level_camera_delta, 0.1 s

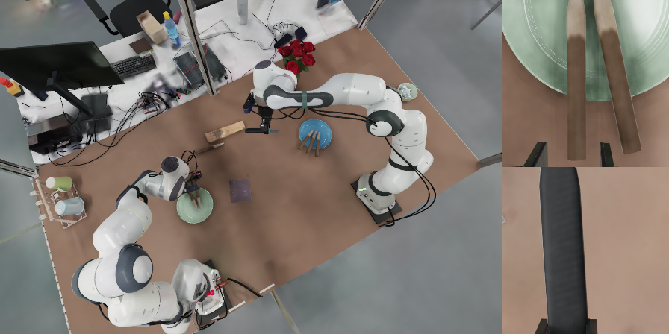R 84 1109 542, 11 93 -35, 31 30 90, 26. L -317 1236 308, -1 100 7, -97 0 -26, 41. Camera 1343, 0 96 29, 100 0 0

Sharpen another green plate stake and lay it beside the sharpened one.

R500500500500500500474 L496500515505499501499
